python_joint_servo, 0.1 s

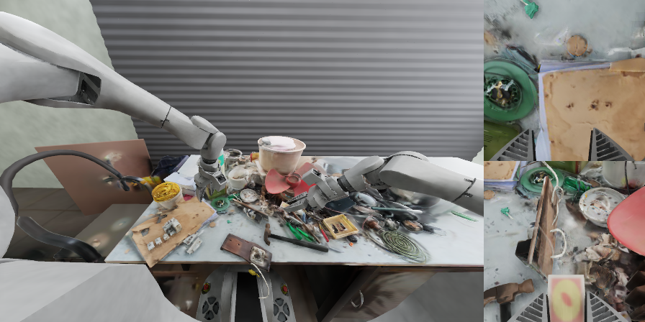R joints -79 -79 -9 -123 50 -47 39, 227 -187 130, 32 56 -77, 86 -51 -1, 33. L joints -37 34 137 -114 -13 29 -60, 274 208 138, 20 23 -95, -76 65 -1, 53. Base. Camera -235 25 598, 89 1 -46, 2 -100 1
right.servo_j([-1.371, -1.372, -0.158, -2.144, 0.880, -0.821, 0.680])
right.gripper.move(0.033)
left.servo_j([-0.648, 0.590, 2.388, -1.983, -0.235, 0.515, -1.044])
left.gripper.move(0.053)
base.move(0.000, 0.000, 0.000)

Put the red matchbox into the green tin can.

right.servo_j([-1.268, -1.245, -0.211, -2.179, 0.856, -0.958, 0.602])
right.gripper.move(0.030)
left.servo_j([-0.661, 0.622, 2.391, -2.091, -0.268, 0.620, -1.021])
left.gripper.move(0.058)
